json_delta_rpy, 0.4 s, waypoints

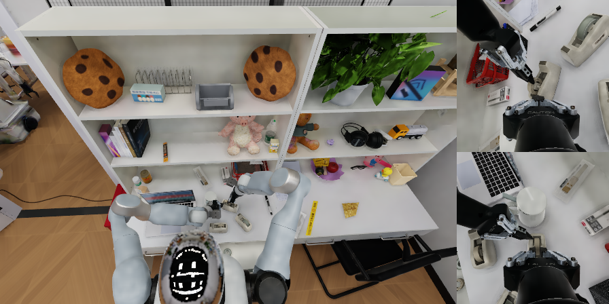R 527 -112 77, 13 31 -94, 92 -40 0, 11. L 524 -77 54, 58 -45 -68, -77 -3 -64, 0. Camera -108 -64 1288, 65 -4 -75, -4 -100 2

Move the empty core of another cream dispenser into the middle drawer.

{"right": {"position": {"x": -6.1, "y": -0.4, "z": 54.8}, "rotation": {"roll": 0.4, "pitch": -0.3, "yaw": -12.4}, "grip": 0.00}, "left": {"position": {"x": -28.0, "y": 11.2, "z": 38.2}, "rotation": {"roll": -4.4, "pitch": 3.5, "yaw": -2.6}, "grip": 0.14}}
